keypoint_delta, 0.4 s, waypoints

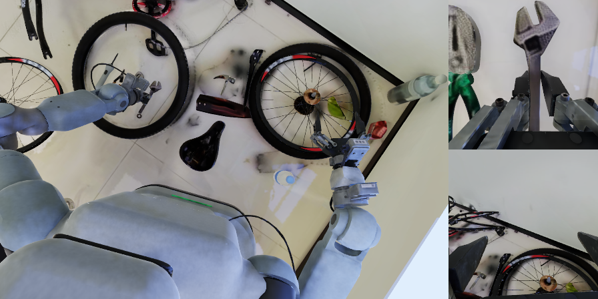R 301 682 133, 1 28 96, 100 0 -1, 101. L -340 1187 305, 15 95 27, 87 0 -49, 15. Camera 1204, 1 100 5, 100 -1 0

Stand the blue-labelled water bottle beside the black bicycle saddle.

L500500502520501489479500512
